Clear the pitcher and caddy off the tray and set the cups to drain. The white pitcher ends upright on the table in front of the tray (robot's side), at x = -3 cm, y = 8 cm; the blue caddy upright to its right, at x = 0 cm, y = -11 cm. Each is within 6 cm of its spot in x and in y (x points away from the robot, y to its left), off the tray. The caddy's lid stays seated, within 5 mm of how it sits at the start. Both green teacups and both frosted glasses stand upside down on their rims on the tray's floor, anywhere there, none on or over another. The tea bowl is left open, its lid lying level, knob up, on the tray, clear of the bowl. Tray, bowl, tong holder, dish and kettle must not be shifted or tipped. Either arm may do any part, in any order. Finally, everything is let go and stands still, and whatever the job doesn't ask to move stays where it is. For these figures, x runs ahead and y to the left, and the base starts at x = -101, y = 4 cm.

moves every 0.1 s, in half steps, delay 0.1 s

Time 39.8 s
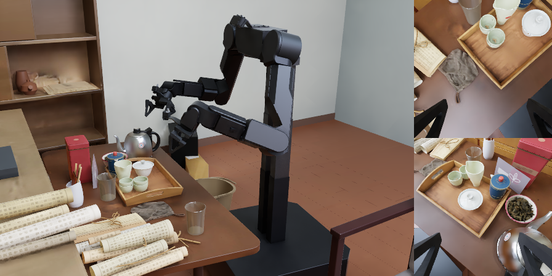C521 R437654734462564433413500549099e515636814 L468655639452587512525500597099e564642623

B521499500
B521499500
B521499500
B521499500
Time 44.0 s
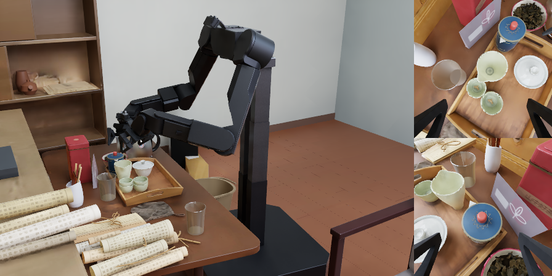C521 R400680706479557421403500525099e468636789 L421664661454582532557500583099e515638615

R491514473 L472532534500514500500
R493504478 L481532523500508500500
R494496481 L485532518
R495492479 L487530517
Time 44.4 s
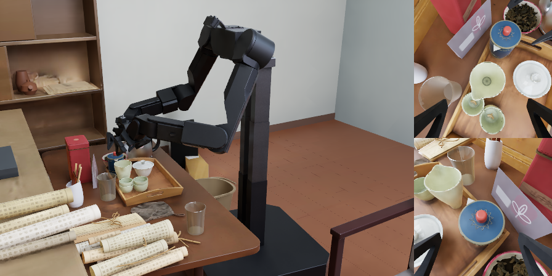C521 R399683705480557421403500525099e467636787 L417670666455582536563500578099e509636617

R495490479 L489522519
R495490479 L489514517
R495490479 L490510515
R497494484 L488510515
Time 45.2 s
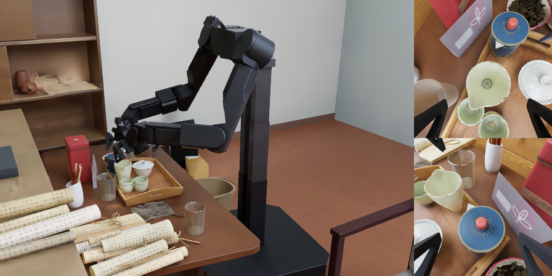C521 R399683702480557420403500525099e466636785 L415678668455582536563500578099e508637619

L493498512
L493496512
L493496512
L493496512
L493496512
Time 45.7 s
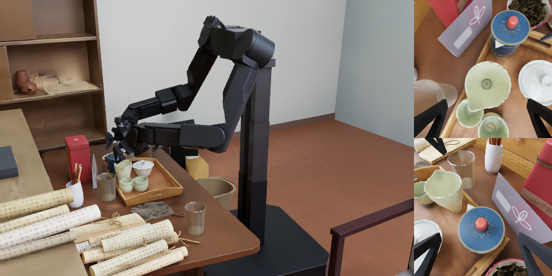C521 R399682702480556420403500525099e466636785 L415679668456582536563500578099e507637619

L493496512
L495496507
hold
hold
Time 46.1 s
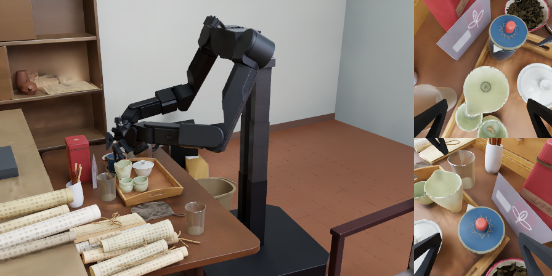C521 R399682702480556420403500525099e466636785 L414678669456582537564500577099e506637620

hold
R500510496 L497514503
R497522490 L493526506
R499532487 L492538510
R498536489 L491542512
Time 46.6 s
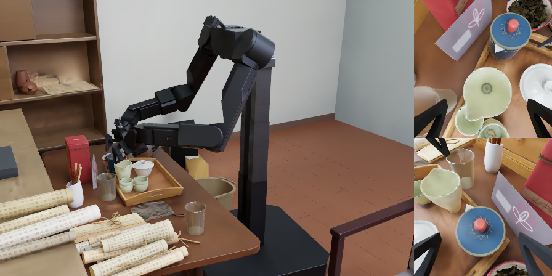C521 R398685701479556420403499525099e465636784 L413681670455581537564501577099e505637621

R498542489 L490542509
R496544488 L491542507
R499542487 L493536506
R500538489 L496528505
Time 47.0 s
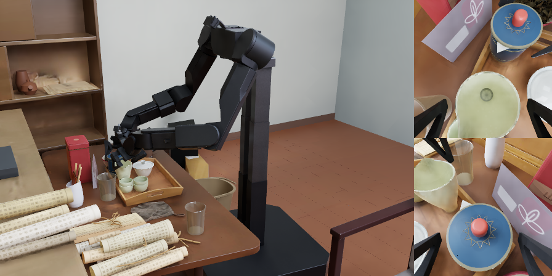C521 R397692698479556420403499524099e462636780 L411688672455581537564501577099e503636624

R500530496 L497516503
R499526497 L497506501
R499516497501500498485 L497500501500498500460
R501508498501500498485 L499500502500500500460
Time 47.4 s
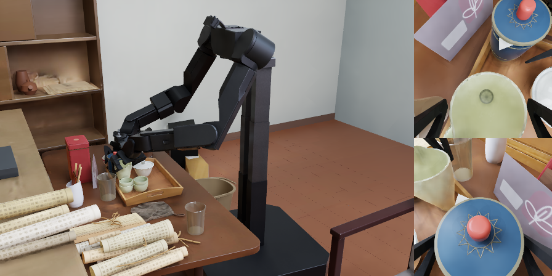C521 R397697696480556420403500525096e460636776 L410691672456582536564500577092e501636625

R500500500500500500485 L500502504500500500474
R500500500500500500494 L499502502500500500487
R500502500500500500490 L501490492501498498487
R500502500500500500494 L503476482501496498487
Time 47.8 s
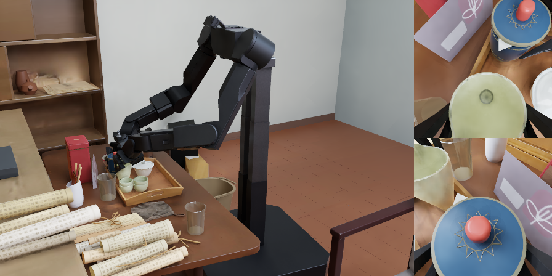C521 R397698696480556420403500525076e459636776 L410691672456582536564500577073e501636625

R500502500500500500491 L501450481
R500500500500500500494 L499428485503496503490
R499502502500500500486 L516422487502496505490
R498502499500500500486 L533426491503498503490
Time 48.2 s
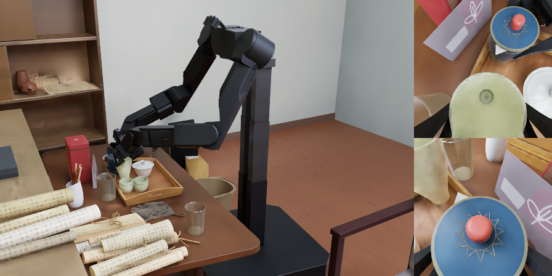C521 R397698696480556420403500524070e459636776 L411683672458584535563499578073e502636624

R497502501500500500487 L533452497
R500494511 L542462496
R503488520501502498490 L556460493
R502484529 L564456494
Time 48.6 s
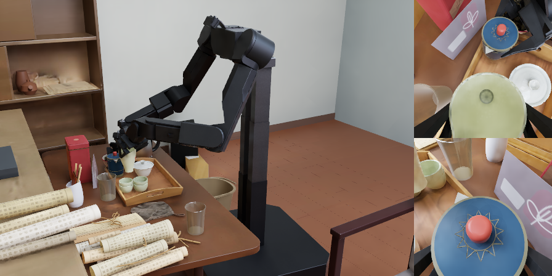C521 R397698696481557420403500524069e459636776 L417674673458584535563499578073e508638622

R502466524 L567466497502502505490
R495450524 L570470501502502507490
R493440514496502505490 L570478501
R501434513495502507490 L574488496
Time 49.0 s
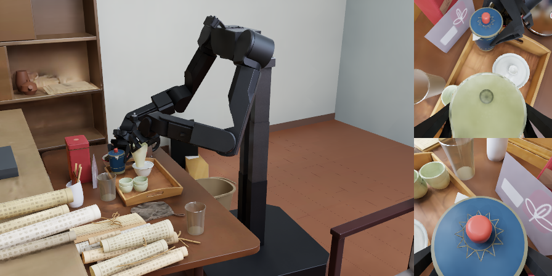C521 R398693698481559421403502525069e462637779 L430670674457583536564500577073e519642619

R515434516 L576488492
R519438522 L575490488
R531442525 L577492488
R543442527498500506490 L577490488
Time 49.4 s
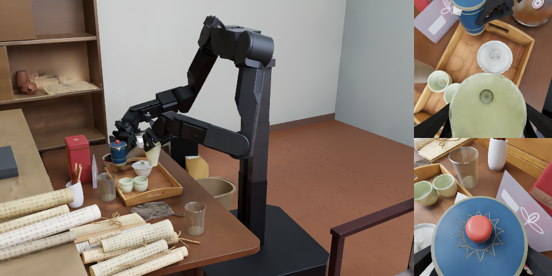C521 R401684699481559421403502525069e468638783 L443669674457582537564499577073e531644618

R556448527498498506490 L579490489
R560462529496498505490 L581494490
R560470529496500505490 L580492487
R562478529 L579490489
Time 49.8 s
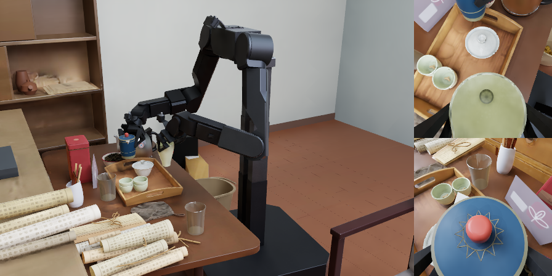C521 R412677702481558421403502525069e477640789 L458669674457583537564499577073e544644616

R567482532 L579492489
R568482536 L580494492
R565484537 L580496492
R566486540 L576504492
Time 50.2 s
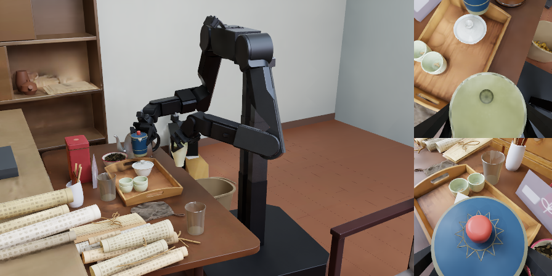C521 R425677706481558421403502525069e489641796 L472669674457582537564499577073e558642614

R567484538 L569510494
R564484539 L566514495
R567488538 L539524498
R567490538 L511534498
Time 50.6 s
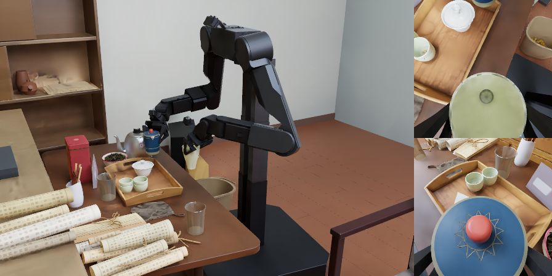C521 R438676711481557420403502525069e501639803 L484673674456582537564499577073e570639613

R567490538 L496540499
R565500537 L494552500
R562506538 L488550508
R554508533 L486540510
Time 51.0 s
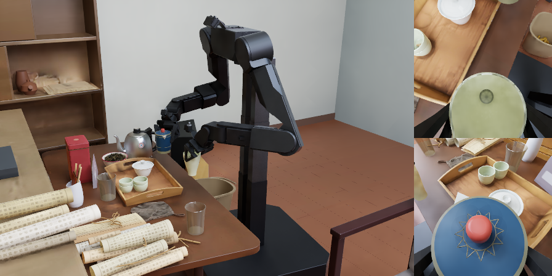C521 R451678717480556420403501525069e512636808 L483681674456582536563500578073e571639614

R534526523 L485534505
R511538515 L488528504
R505532510 L490520505
R506534507 L495506502
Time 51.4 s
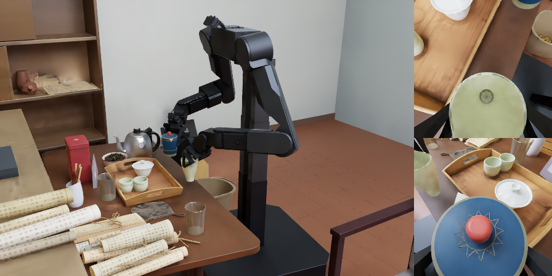C521 R456684721479557420403500525069e518634810 L481687675456582536563500578073e568641616

R505526498
R503528497 L497496501
R500522496 L497496501
R496510494 L497496501
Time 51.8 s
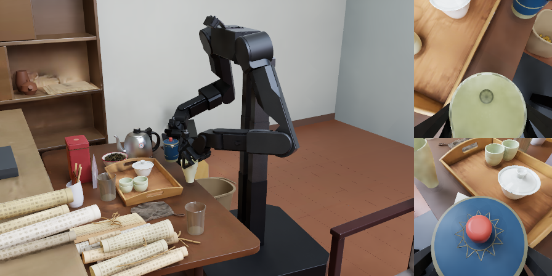C521 R457691722480558421403501525069e517635809 L481688675456583536563500578073e568641616

R496506492 L497496501
R498506493 L497496501
R498508493
R500508494
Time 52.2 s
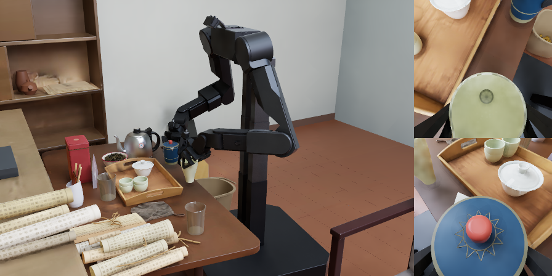C521 R457694722480558421403501525069e517636808 L481688675456583536563500578073e568641616

R498506495
R498500495
R498496495
R496492492
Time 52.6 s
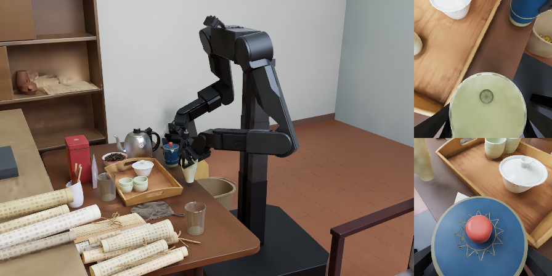C521 R457697722480558421403501525069e516636808 L481688675456582536563500578073e568641616

R496490492
R496490492
R498490493
R498490493
R500492494
R498492495
R500494496
hold
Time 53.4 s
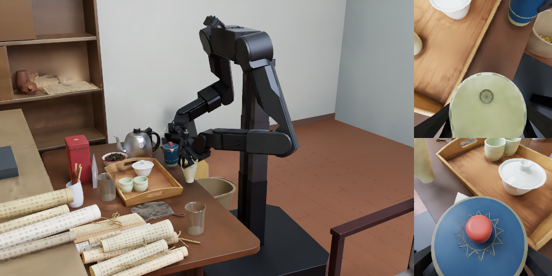C521 R457696721480557420403501525069e516636808 L481688675456582536563500578073e568641616

hold
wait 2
R498510499 L493506502499502502490
R496520499 L489512502
R496528500 L485522501497500501490
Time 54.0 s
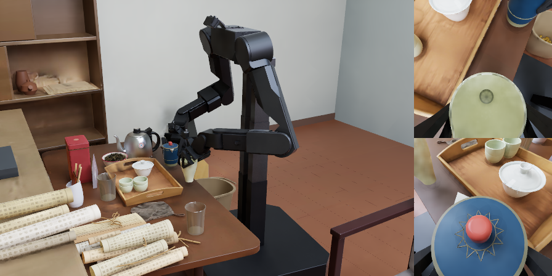C521 R457695720480556420403500524069e516636807 L480688676455582537564500577073e567642617

R498532506 L487530500
R501524509 L496532499
R500514506 L501530496
R497508503500500500531 L505524493
